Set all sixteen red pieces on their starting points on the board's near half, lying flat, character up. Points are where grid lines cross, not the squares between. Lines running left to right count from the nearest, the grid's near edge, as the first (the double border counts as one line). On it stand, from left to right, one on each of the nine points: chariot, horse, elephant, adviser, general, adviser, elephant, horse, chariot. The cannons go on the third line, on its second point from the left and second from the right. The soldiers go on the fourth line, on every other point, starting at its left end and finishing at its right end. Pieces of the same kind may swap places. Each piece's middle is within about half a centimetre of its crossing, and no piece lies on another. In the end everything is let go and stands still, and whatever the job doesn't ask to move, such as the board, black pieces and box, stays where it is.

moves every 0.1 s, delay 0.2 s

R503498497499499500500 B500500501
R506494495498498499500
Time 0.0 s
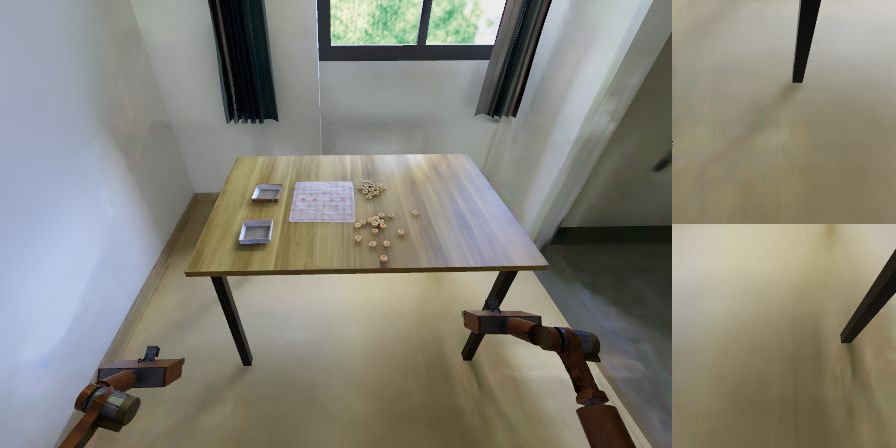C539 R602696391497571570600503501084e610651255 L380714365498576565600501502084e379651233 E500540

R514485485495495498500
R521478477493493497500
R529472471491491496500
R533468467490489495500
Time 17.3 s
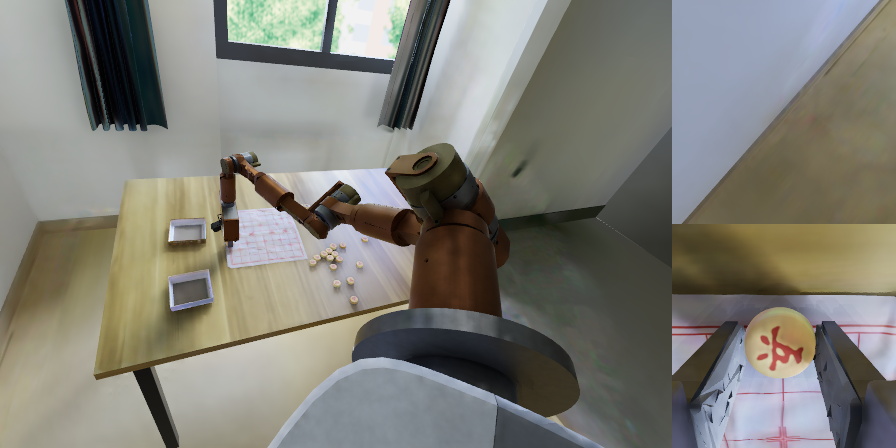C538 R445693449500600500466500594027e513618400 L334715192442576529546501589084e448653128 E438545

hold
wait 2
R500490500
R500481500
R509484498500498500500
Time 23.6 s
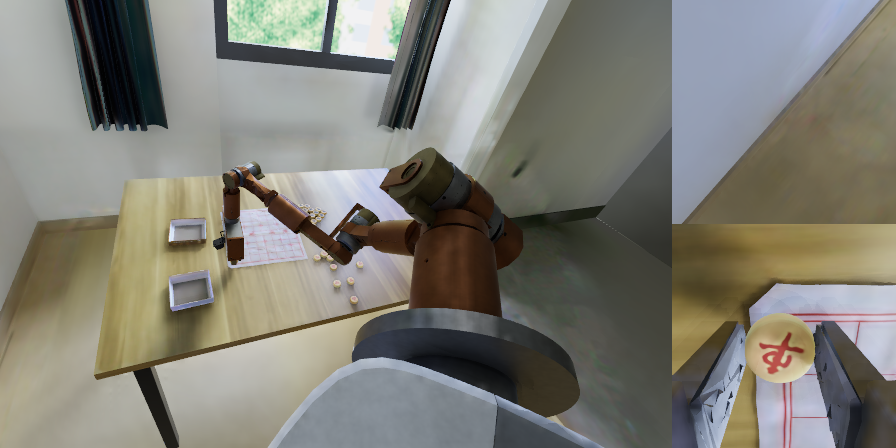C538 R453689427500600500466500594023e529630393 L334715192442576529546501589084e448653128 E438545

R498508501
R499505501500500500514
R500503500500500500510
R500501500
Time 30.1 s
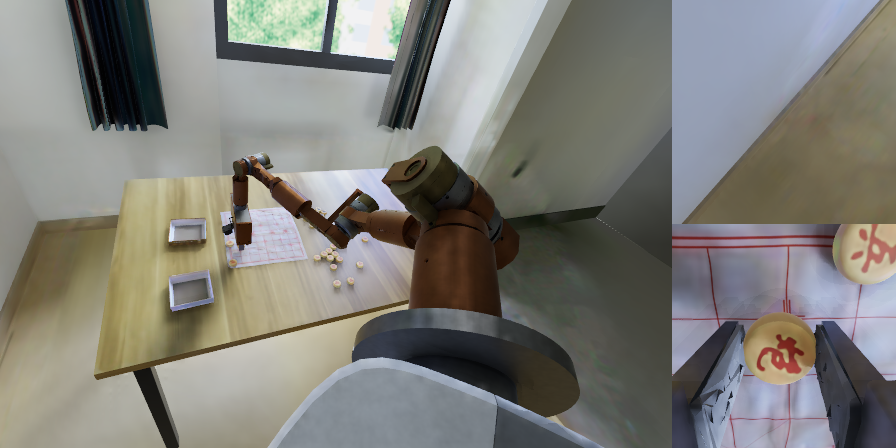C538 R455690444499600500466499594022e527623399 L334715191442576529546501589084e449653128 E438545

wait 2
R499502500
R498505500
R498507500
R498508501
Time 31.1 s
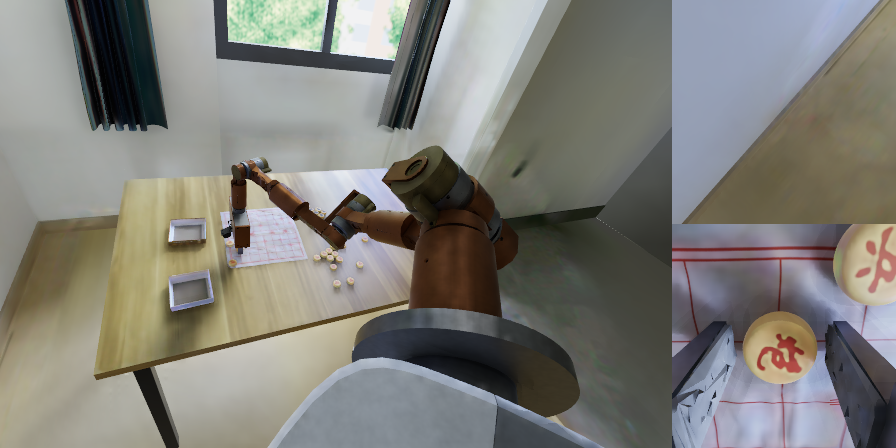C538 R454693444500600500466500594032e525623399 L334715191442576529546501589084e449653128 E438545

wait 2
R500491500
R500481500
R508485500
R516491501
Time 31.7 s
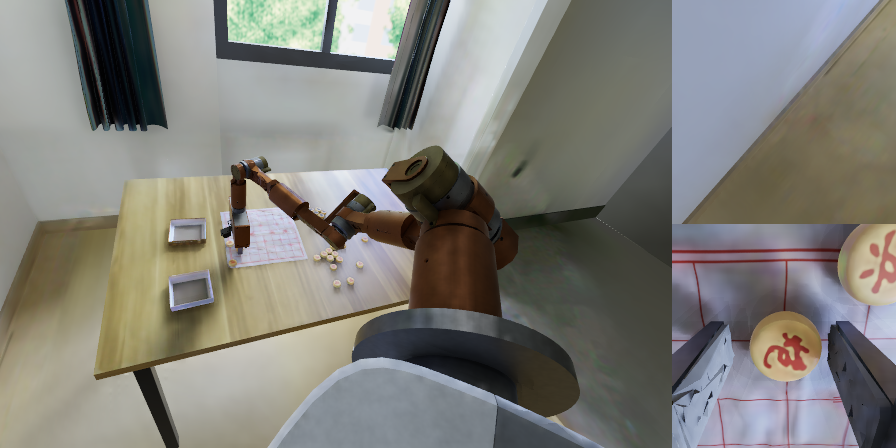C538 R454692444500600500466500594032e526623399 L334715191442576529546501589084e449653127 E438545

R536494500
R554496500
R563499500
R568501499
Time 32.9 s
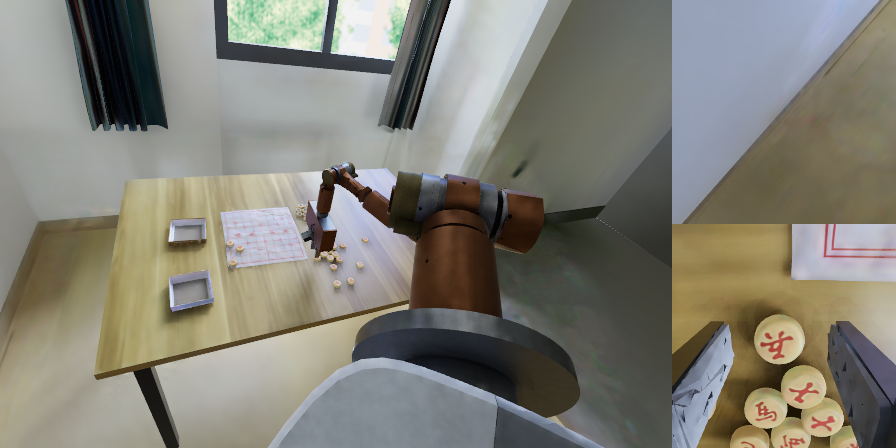C538 R519686444499600500466500594032e588617395 L334715192442576529546501589084e448653128 E438545

R564502498
R563503498
R545505498
R526506498
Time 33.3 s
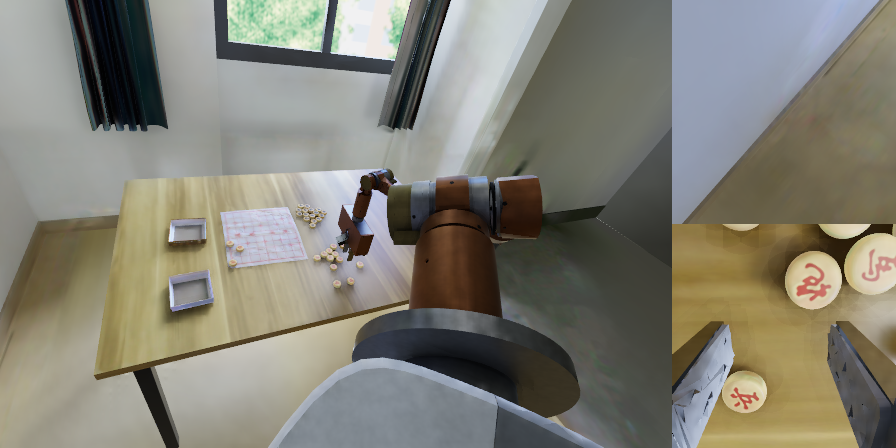C538 R546686444499600500466499594032e607609387 L334715192442576529546501589084e448653128 E438545

R511508498
R501510497
R499506499
hold
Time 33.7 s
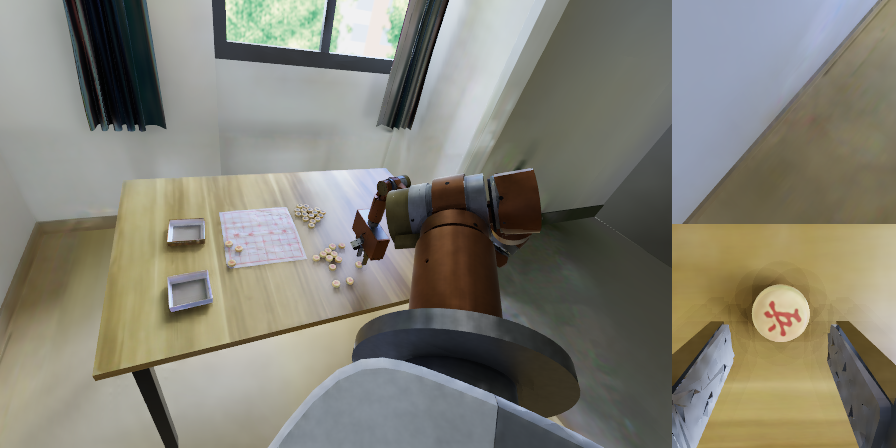C538 R556688444500600500466499594032e614606382 L334715192442576529546501589084e448653128 E438545

hold
hold
R499505500
R498511501
R499511501
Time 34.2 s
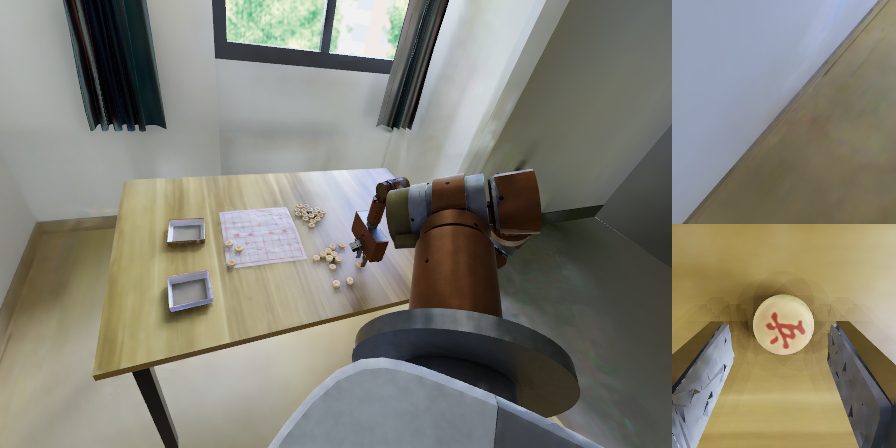C538 R555690443500600500466499594032e613607382 L334715192442576529546501589084e448653128 E438545

R500509500
R500506500499500500480
R500503500499500500480
R499500500500500500490
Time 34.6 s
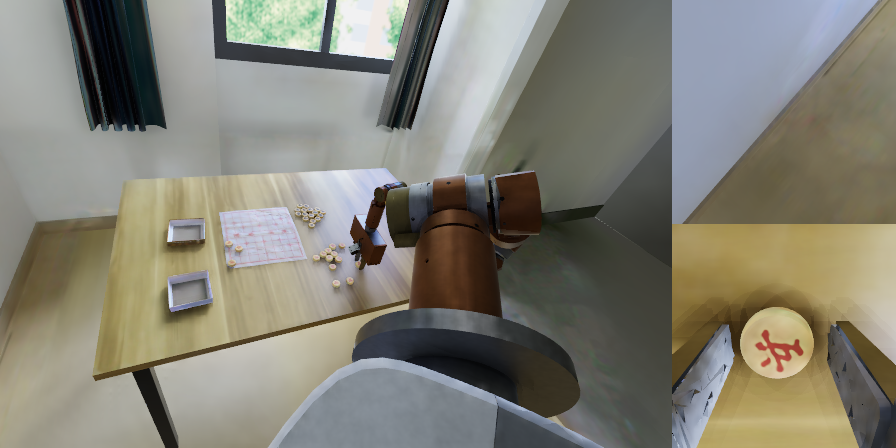C538 R555694444500600500466500594028e612609382 L334715192442576529546501589084e448653128 E438545

R500500500500500500490
R500500500500500500490
hold
R500491500
R500481499
R493483503
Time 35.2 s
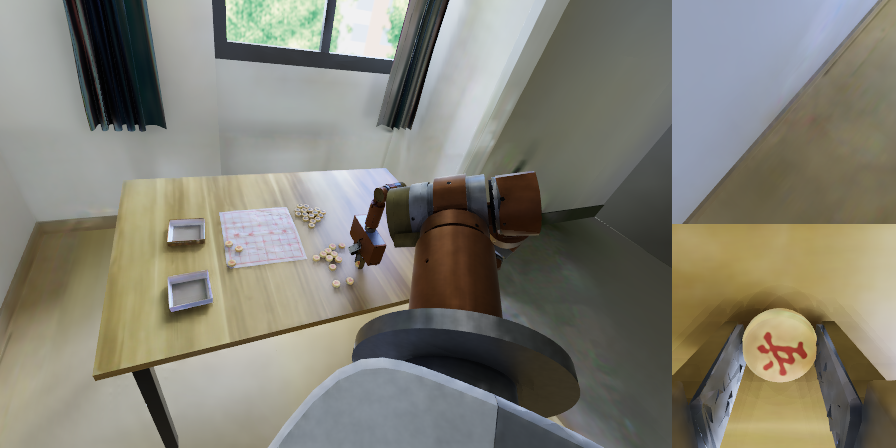C538 R555694444500600500466500594023e611609382 L334715192442576529546501589084e448653128 E438545

R486489508
R468492515
R452494522
R442495527
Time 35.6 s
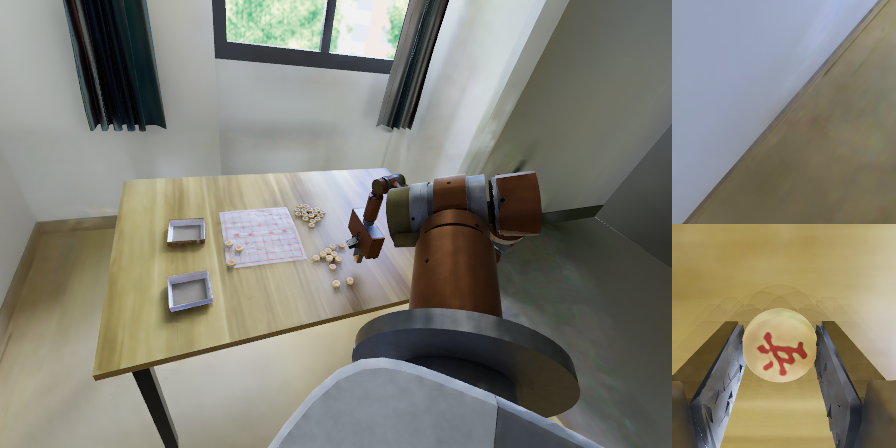C538 R551688445500600499466501594023e609608386 L334715192442576529546501589084e448653128 E438545

R440497528
R439497528
R438496528
R440496526
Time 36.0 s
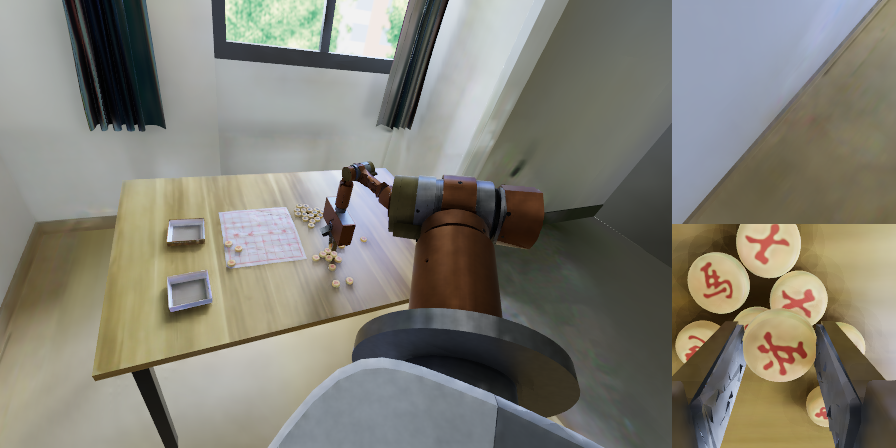C538 R527687456500600499466501594022e589613398 L334715192442576529546501589084e449653128 E438545

R444497525
R460501517
R475504510
R487506504
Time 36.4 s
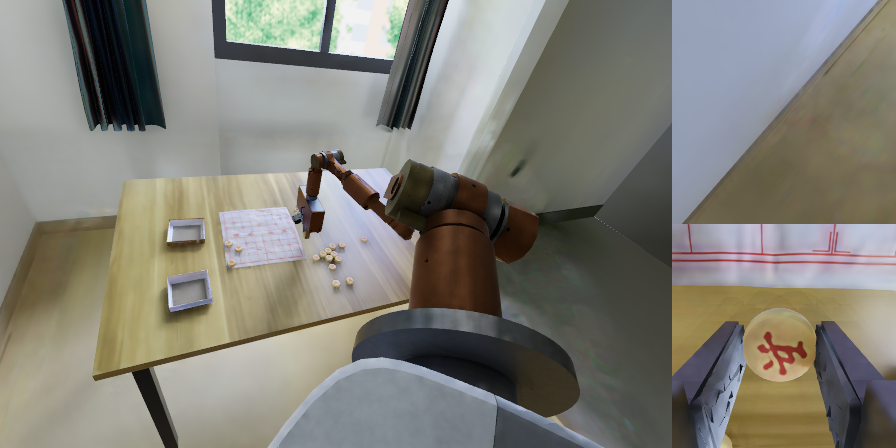C538 R504687466499600500466500594022e566615407 L334715191442576529546501589084e449653127 E438545

R493507501
R497505500
R498503500
hold
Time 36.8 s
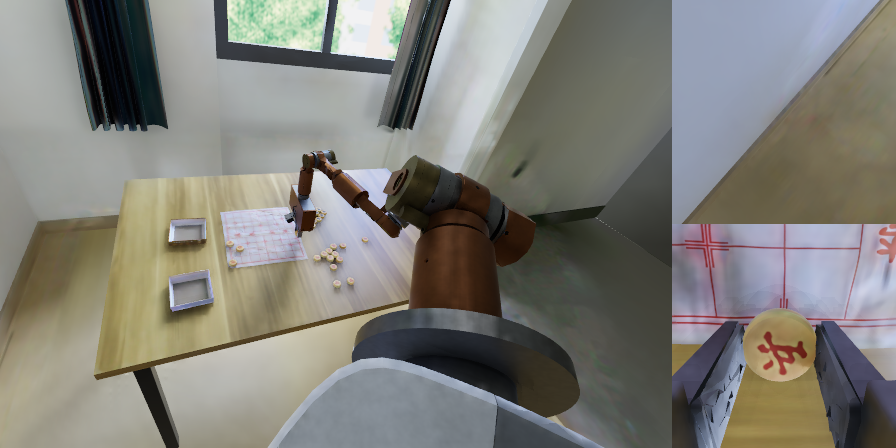C538 R500689468500600500466500594022e559615408 L334715192442576529546501589084e449653128 E438545

hold
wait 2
R500503500
R500507500
R500509500
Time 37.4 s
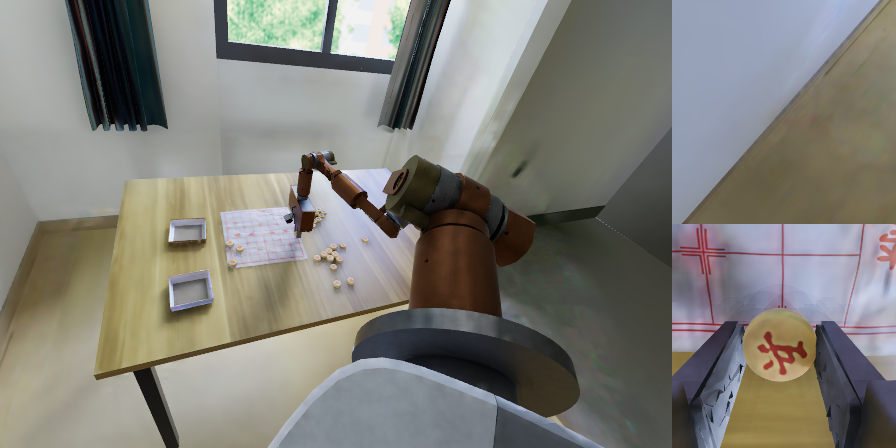C538 R499690468500600500466500594022e558616407 L334715192442576529546501589084e449653128 E438545

R499508500
R499505500500500500514
R500502500500500500511
hold
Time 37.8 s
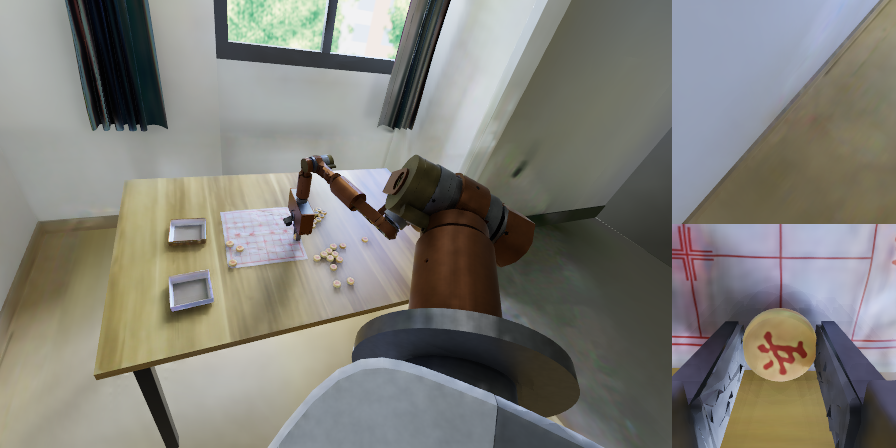C538 R499693468500600500466500594026e557617407 L334715192442576529546501589084e449653128 E438545

hold
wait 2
R500491500
R500481500
R509484501
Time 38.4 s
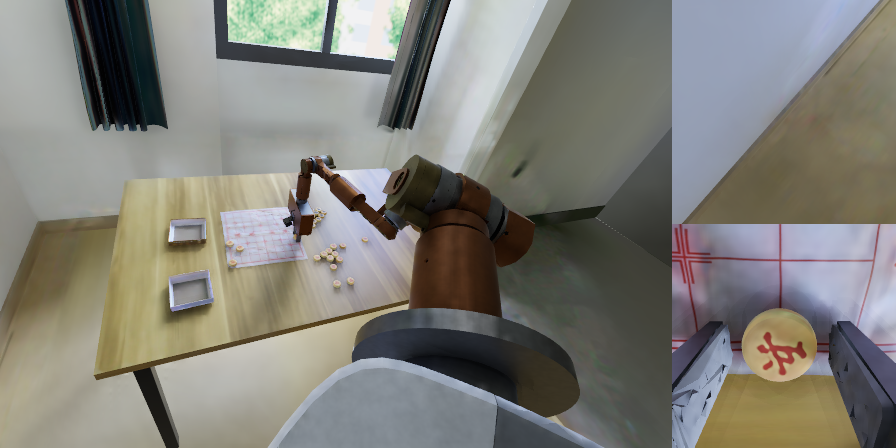C538 R499693468500600500466500594033e557617407 L334715192442576529546501589084e449653128 E438545

R518489504
R539493506
R556496509
R566498510
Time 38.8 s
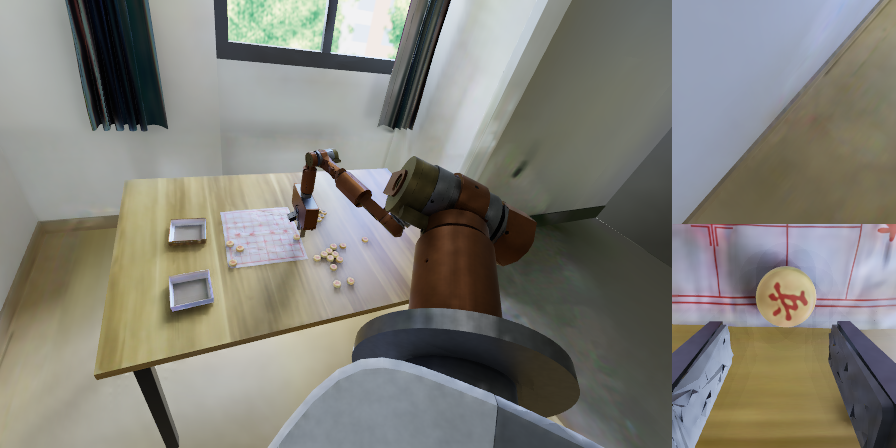C538 R504687469499600499466500594033e563614408 L334715191442576529546501589084e449653128 E438545

R571499509
R571499510
R571500510
R569501509
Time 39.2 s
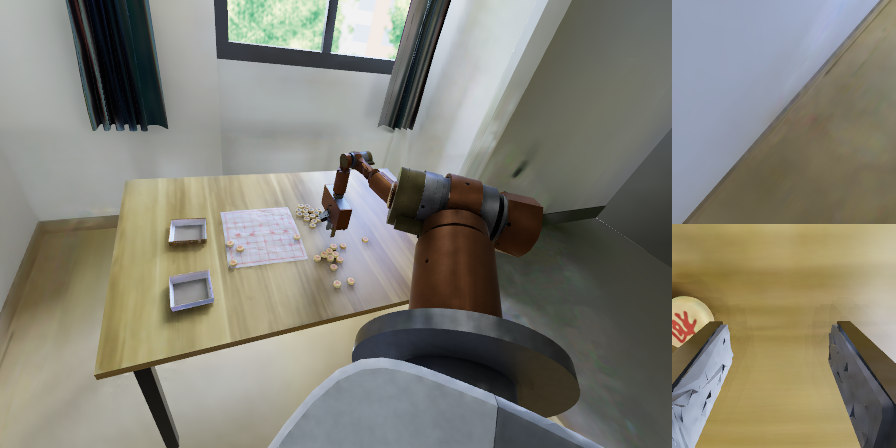C538 R532686473499600500466500594033e582608406 L334715192442576529546501589084e448653128 E438545

R566500509
R546503506
R526506504
R511508501
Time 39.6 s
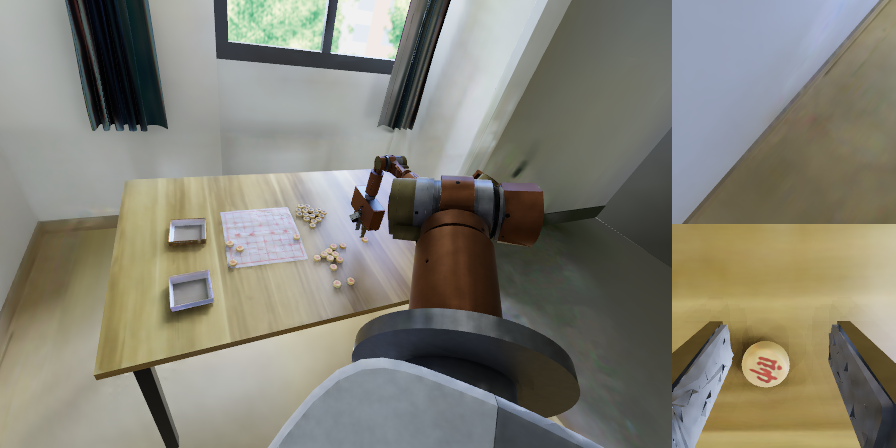C538 R559686478500600500466500594033e595601403 L334715192442576529546501589084e448653128 E438545

R501510498
R498507498
R499502499
hold
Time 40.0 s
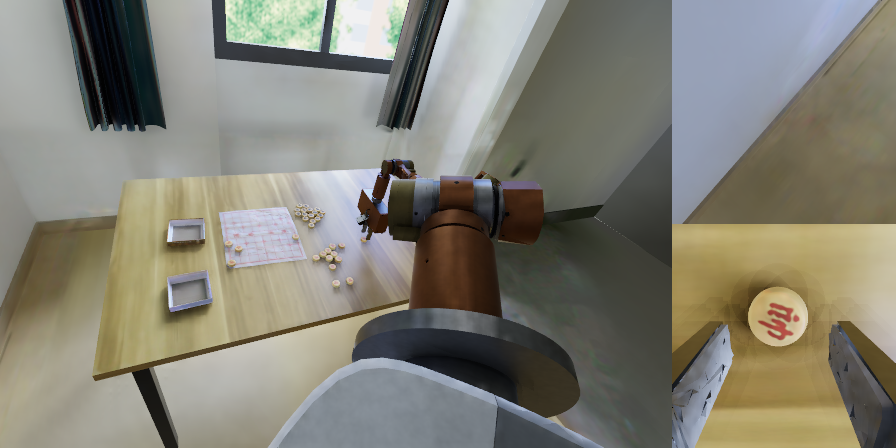C538 R563689478500600500466500594033e597601402 L334715192442576529546501589084e448653128 E438545

hold
R499505500
R498511499
R499511499
R499509499
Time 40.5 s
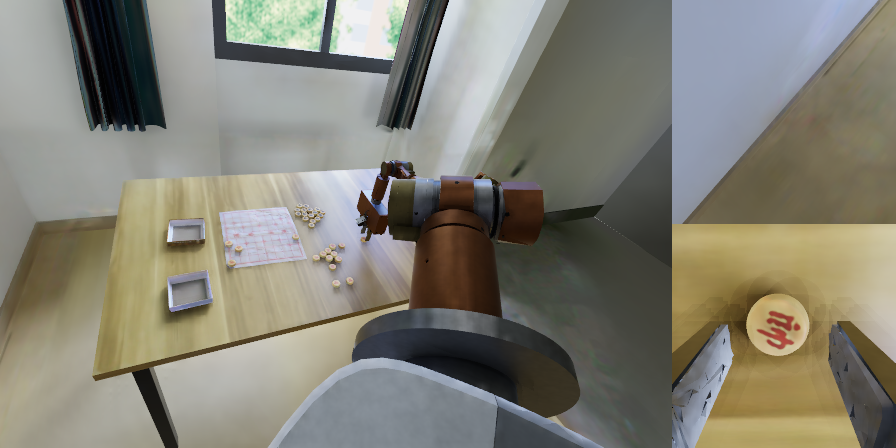C538 R562691478500600500466500594033e596602402 L334715192442576529546501589084e448653128 E438545

R500505499500500500479
R500503500500500500479
R500501500500500500490
R500500500500500500490
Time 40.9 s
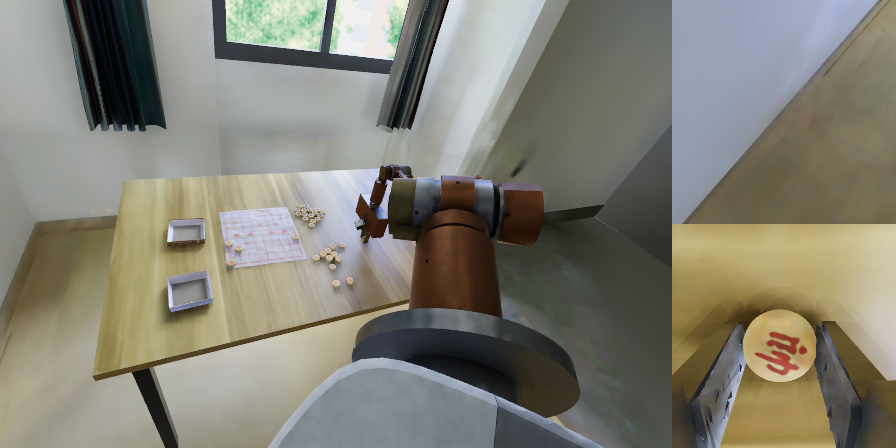C538 R562694478500600500466500594023e595603402 L334715192442576529546501589084e448653128 E438545

R500500500500500500490
hold
R500491500
R500481500
R493484497
R486490493
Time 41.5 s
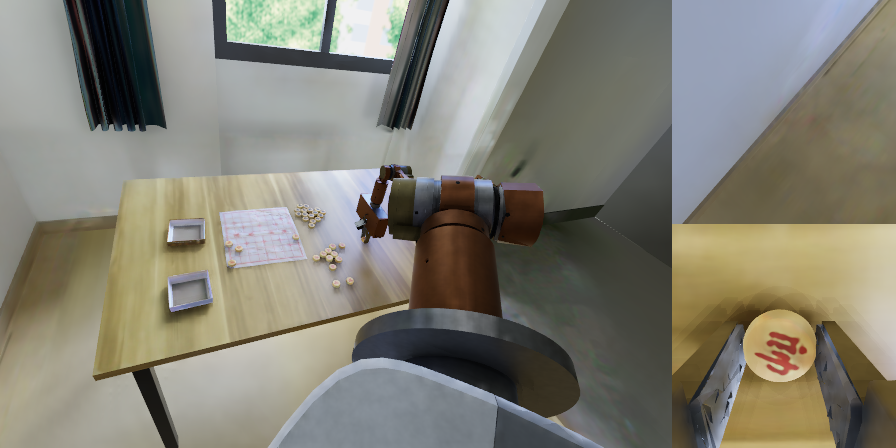C538 R562692477500600500466500594023e595603402 L334715192442576529546501589084e448653128 E438545

R468493484
R453495476
R445497473
R441498471
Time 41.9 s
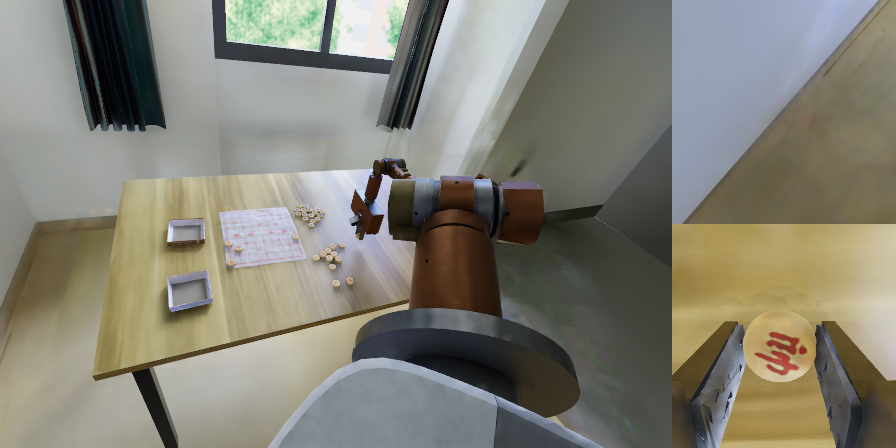C538 R553687473500600500467500594023e595604401 L334715192442576529546501589084e448653128 E438545

R440499471
R441499472
R439498471
R440498471
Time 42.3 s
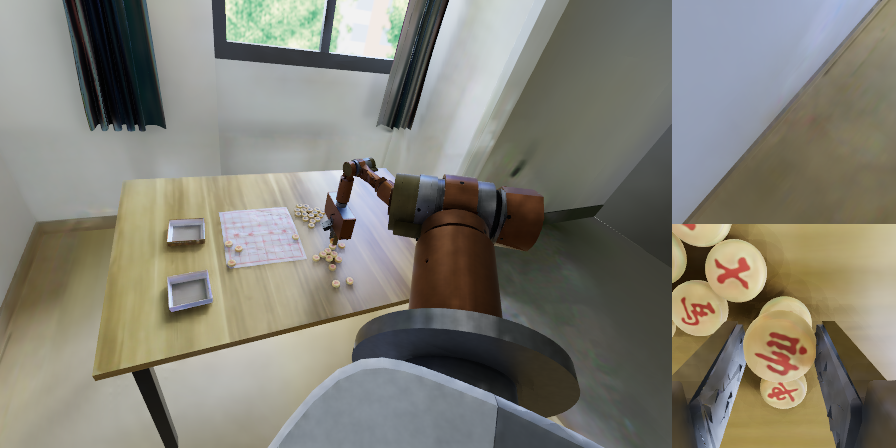C538 R528687460500600500467500594023e587611400 L334715192442576529546501589084e449653128 E438545

R439498471
R440498472
R443499473
R444500473
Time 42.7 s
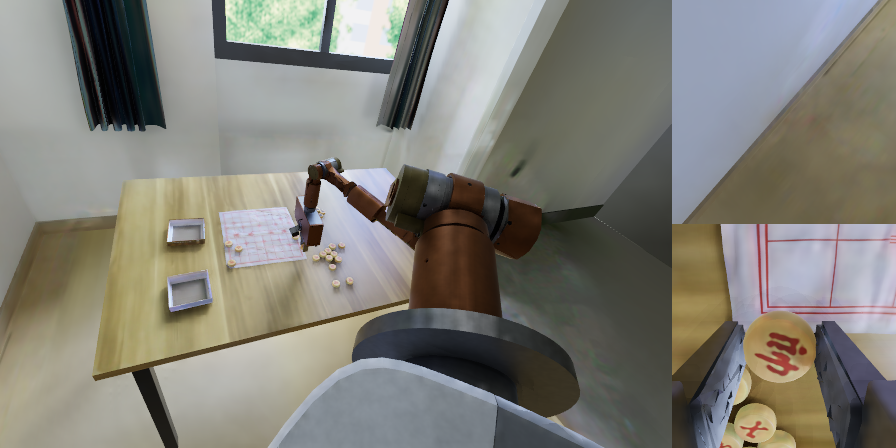C538 R503687447500600499467501594023e572620400 L334715192442576529546501589084e449653128 E438545

R460502481
R475504488
R487506495
R492508499
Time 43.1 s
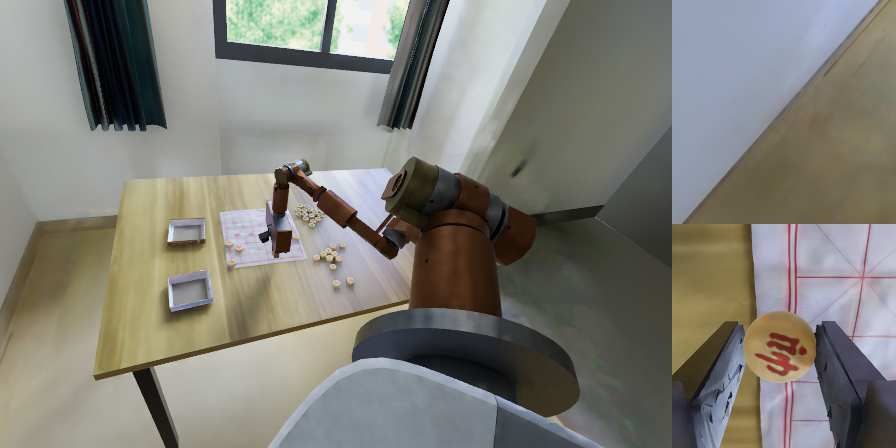C538 R483687437499600500466500594023e558626398 L334715191442576529546501589084e449653128 E438545

R496505500
R498503500
hold
hold
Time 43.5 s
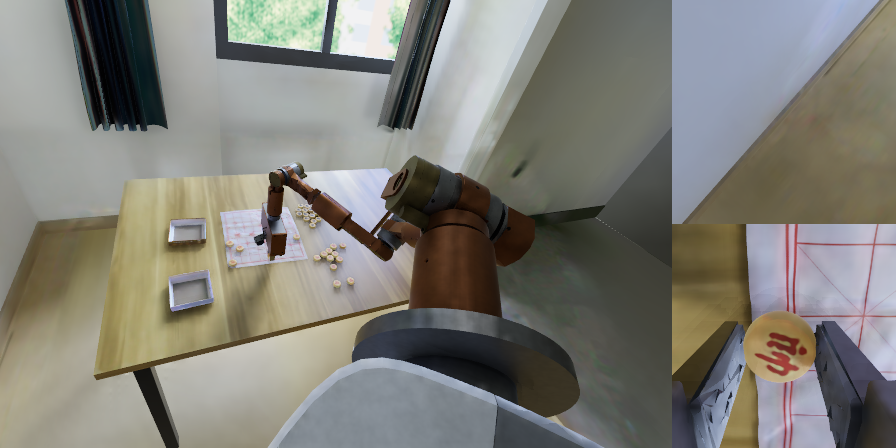C538 R481689436500600500466500594023e555627398 L334715192442576529546501589084e449653128 E438545

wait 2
R499502501
R497506502
R497508502
R498508501
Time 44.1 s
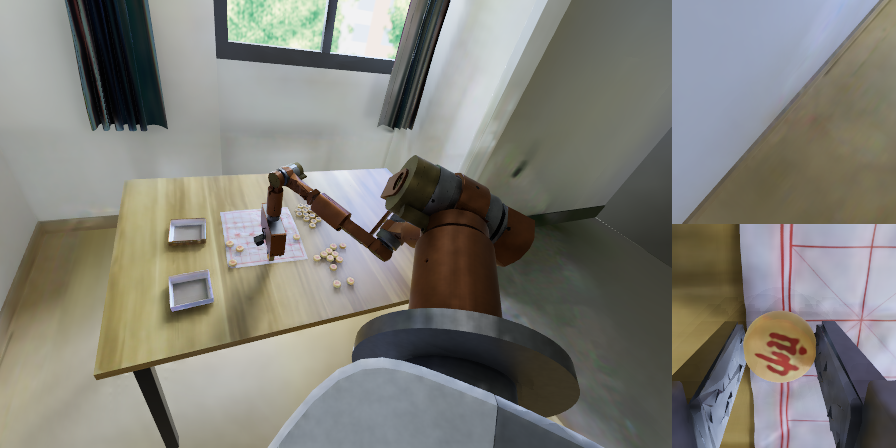C538 R480690437500600500466500594023e554627397 L334715192442576529546501589084e449653128 E438545

R498505500500500500514
R499502500500500500510
hold
hold
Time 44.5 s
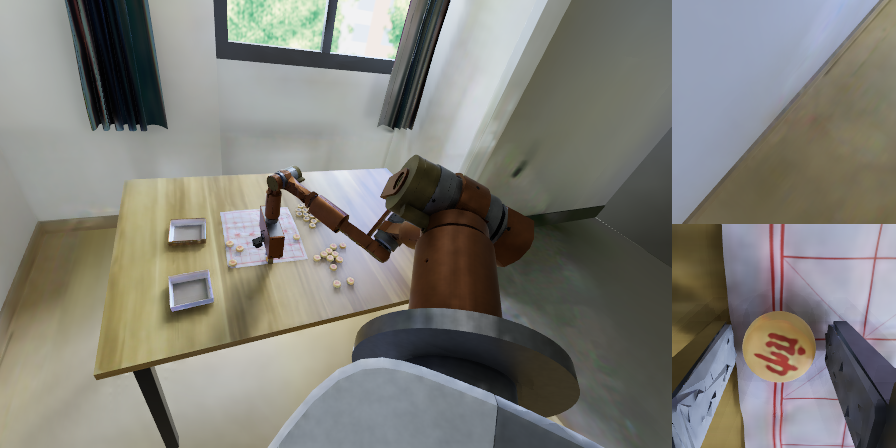C538 R479693437499600500466500594032e553628397 L334715192442576529546501589084e449653128 E438545

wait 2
R500491500
R500482500
R509483502
R518487505
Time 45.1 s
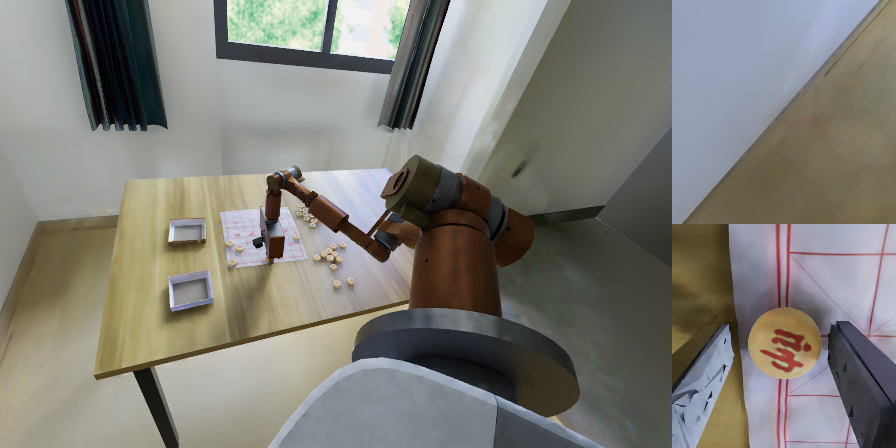C538 R480692437500600499466501594033e554627397 L334715192442576529546501589084e449653128 E438545

R541492510
R560496514
R567499515
R569501515
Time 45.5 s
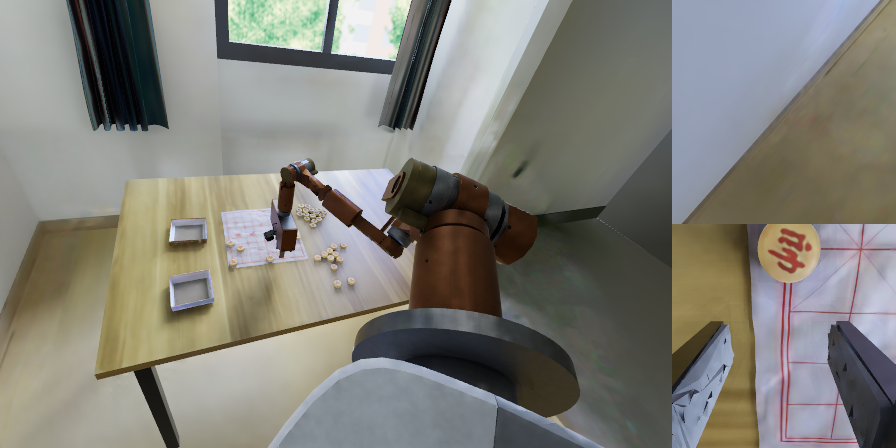C538 R491686440499600499466500594033e564624399 L334715192442576529546501589084e448653128 E438545

R550505510
R530507506
R515509500
R506510496
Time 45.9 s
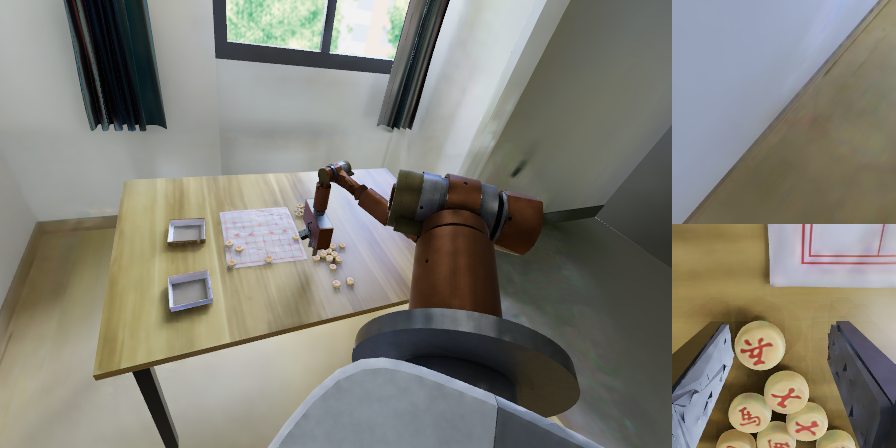C538 R515687446500600500466500594033e583618397 L334715192442576529546501589084e448653128 E438545

R502506496
R501502499
hold
hold
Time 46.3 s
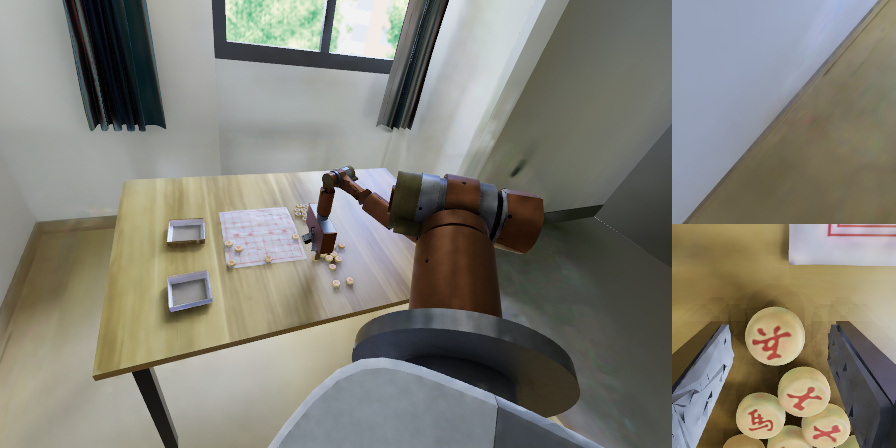C538 R517690445499600500466500594033e585618396 L334715192442576529546501589084e449653128 E438545

R501505500
R503509500
R503510499
R502509499
R501505499500500500480
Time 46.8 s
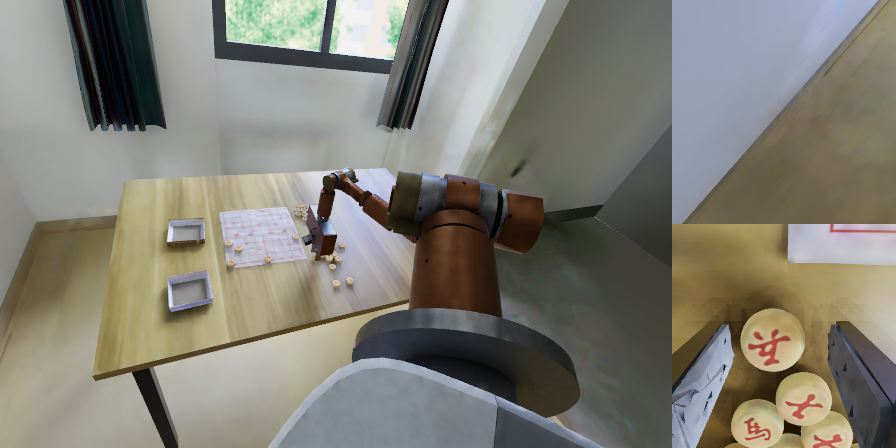C538 R517692445499600500466500594033e585619395 L334715192442576529546501589084e449653128 E438545

R500502500500500500480
R500501500500500500491
R500501500500500500491
R500500500500500500491
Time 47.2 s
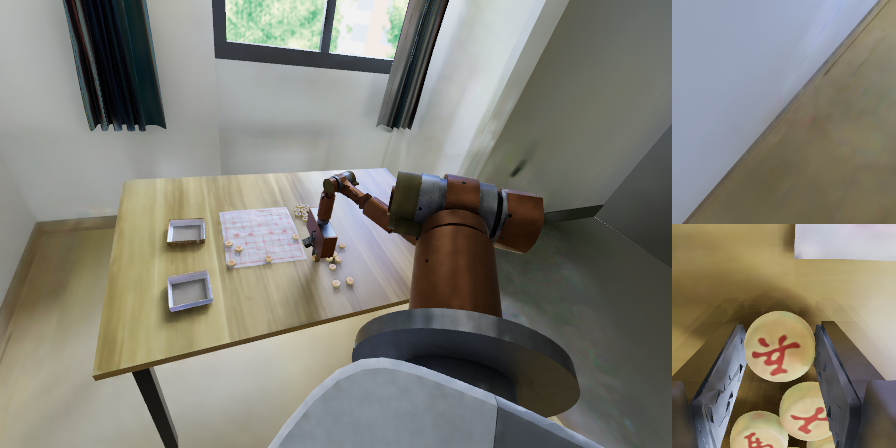C538 R517693445499600500466500594022e586619394 L334715192442576529546501589084e449653128 E438545

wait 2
R500491500
R500481500
R494482505
R485486510
R464490521
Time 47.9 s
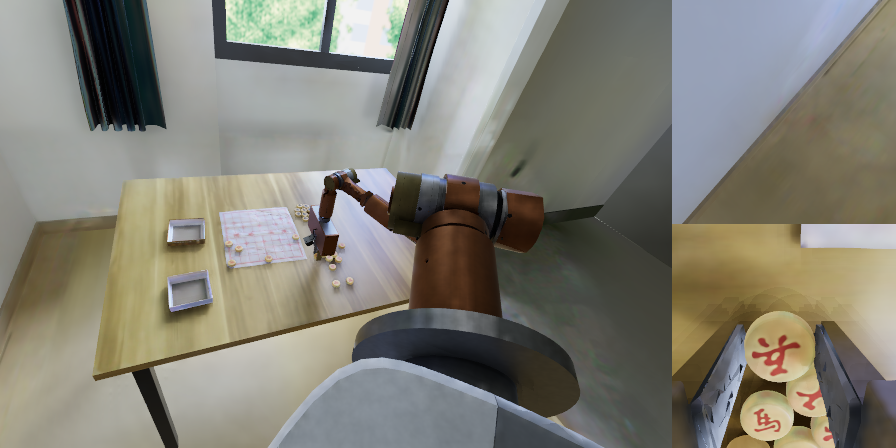C538 R518690445500600500466500594022e584618396 L334715192442576529546501589084e448653128 E438545

R450495529
R444496532
R441495533
R458499523
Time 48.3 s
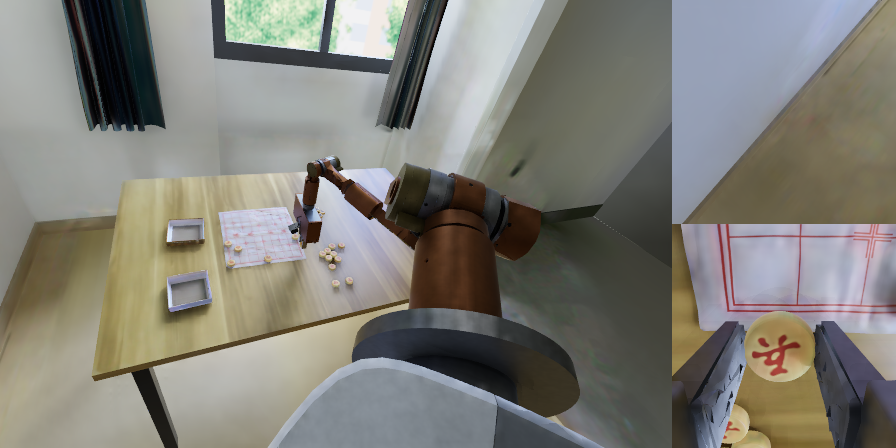C538 R502687454500600500466500594022e569618402 L334715191442576529546501589084e449653127 E438545

R474503513
R486506506
R492506501
R496505500
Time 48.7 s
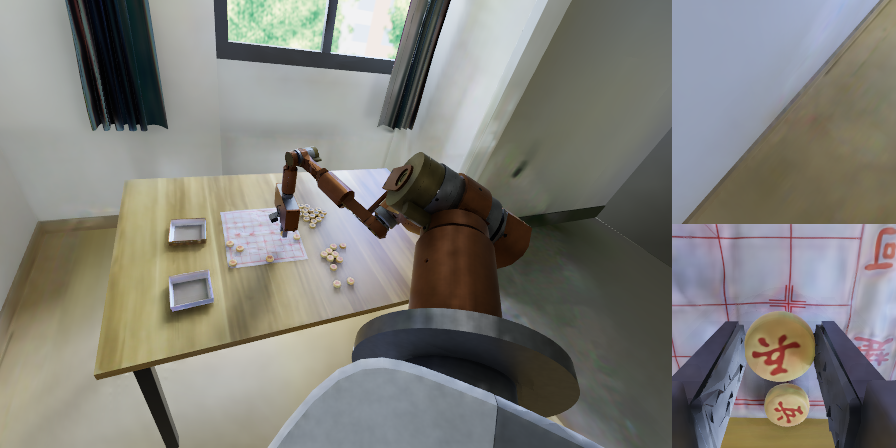C538 R487687463499600500466500594022e551617407 L334715191442576529546501589084e449653127 E438545

R498503500
hold
hold
hold
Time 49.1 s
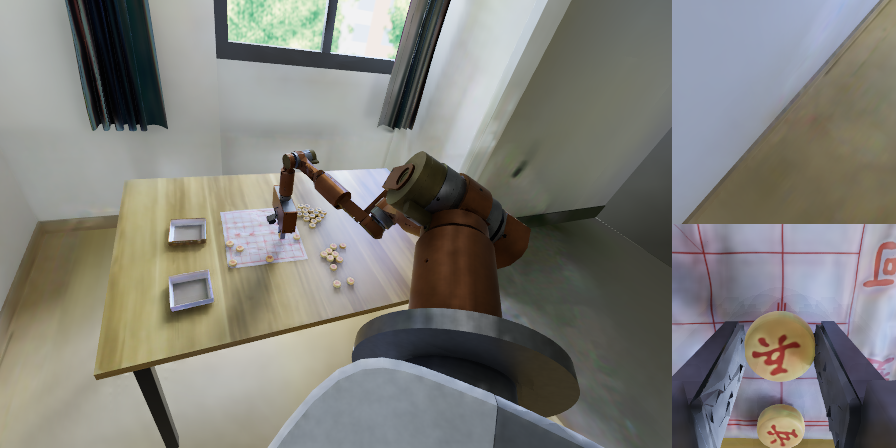C538 R486689463499600500466500594022e549618407 L334715191442576529546501589084e449653127 E438545

hold
R500503499
R499506499
R499508500
R499509501
R499506500500500500514
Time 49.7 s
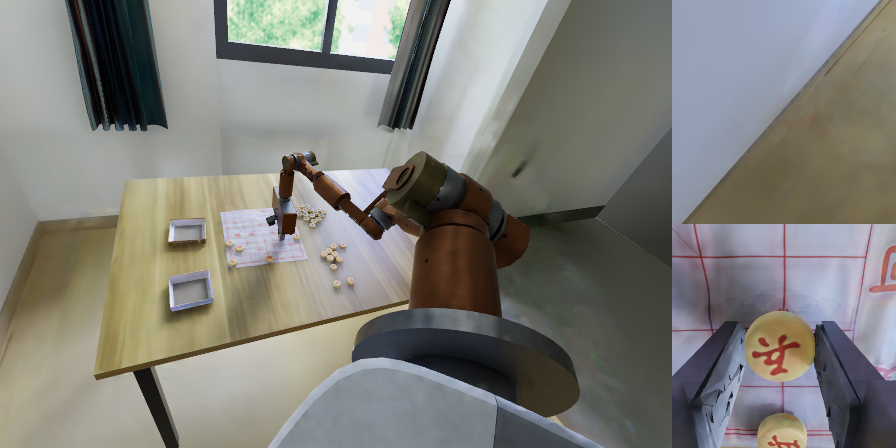C538 R485691463499600500466500594022e548618406 L334715191442576529546501589084e449653127 E438545

R499502500500500500511
hold
hold
hold
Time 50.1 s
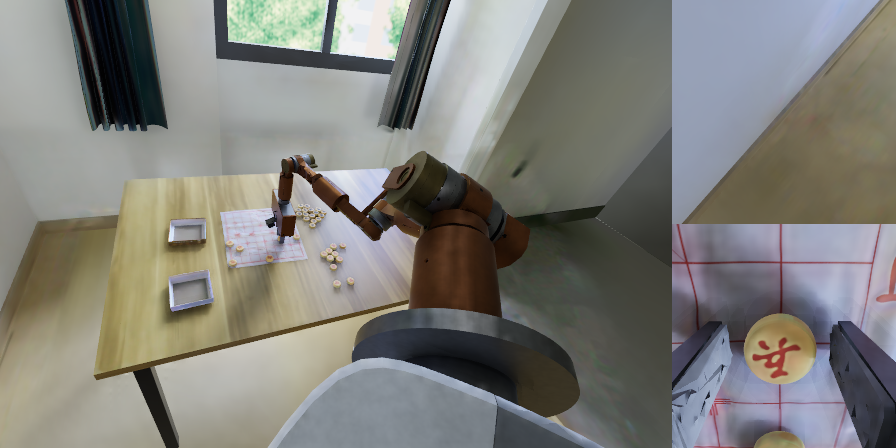C538 R485693463499600500466500594034e547619406 L334715191442576529546501589084e449653127 E438545

hold
R501491500
R501481500
R508484500
R515489501
R534493501
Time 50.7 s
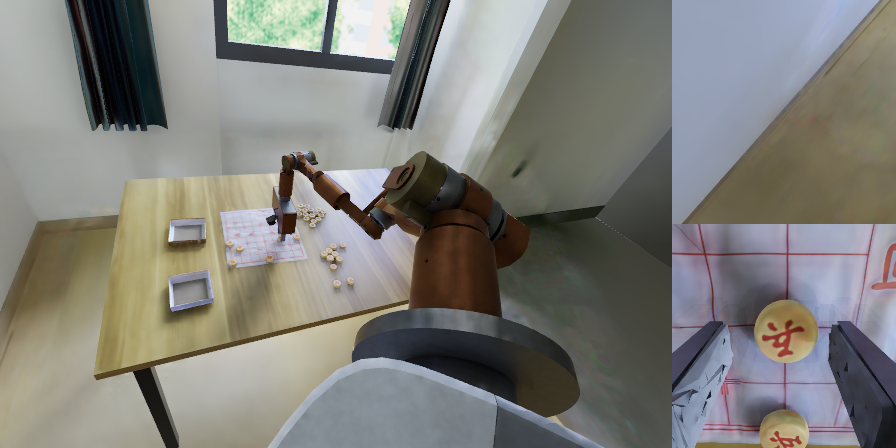C538 R486689463500600500466500594033e550618407 L334715191442576529546501589084e449653127 E438545

R550496502
R558498502
R562499502
R562500502
